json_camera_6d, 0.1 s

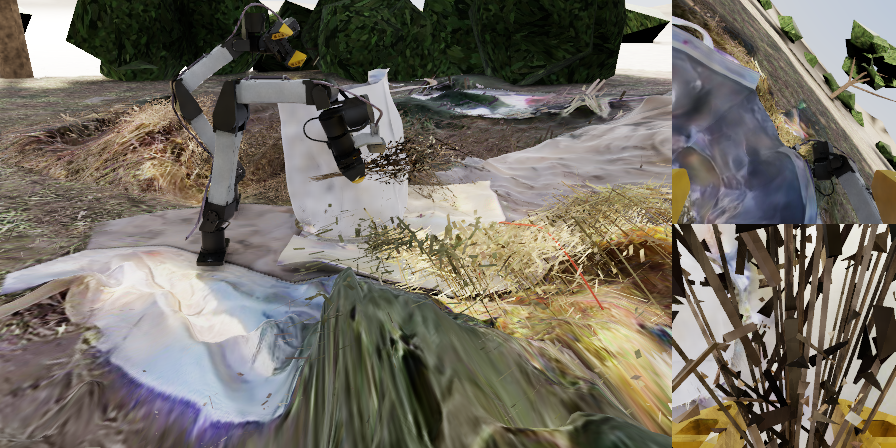R 53 -127 1720, 37 72 59, 20 56 -80, 41. L -124 -557 2096, 80 17 -57, -40 -56 -73, 93. Camera 628, 1 -96 -29
{"right": {"position": [0.053, -0.127, 1.720], "rotation": [0.910, -0.410, -0.066, 0.196, 0.563, -0.803], "gripper": 0.041}, "left": {"position": [-0.124, -0.557, 2.096], "rotation": [0.441, -0.814, 0.378, -0.398, -0.555, -0.730], "gripper": 0.093}}

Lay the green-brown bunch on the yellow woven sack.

{"right": {"position": [0.057, -0.092, 1.705], "rotation": [0.916, -0.400, -0.016, 0.197, 0.486, -0.851], "gripper": 0.036}, "left": {"position": [-0.120, -0.554, 2.099], "rotation": [0.461, -0.785, 0.413, -0.365, -0.593, -0.718], "gripper": 0.094}}
